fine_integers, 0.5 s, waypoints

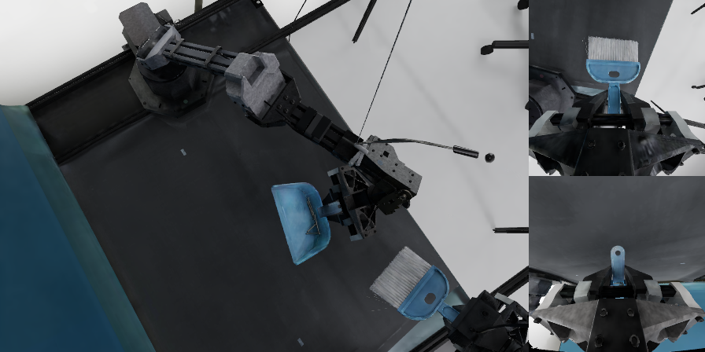R -136 42 84, 50 -14 -85, 26 97 -1, 22. L -216 338 153, 0 -27 -96, -95 -30 8, 24. Camera 11 9 792, -10 -15 -98, -85 53 0
-13565,4218,8411,3323,25713,-1104,2210,-21589,33756,15344,23576,-17166,2380,2355

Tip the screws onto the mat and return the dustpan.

-9550,7694,8465,6926,28162,-1075,0,-21622,33747,15367,23579,-17155,2414,0
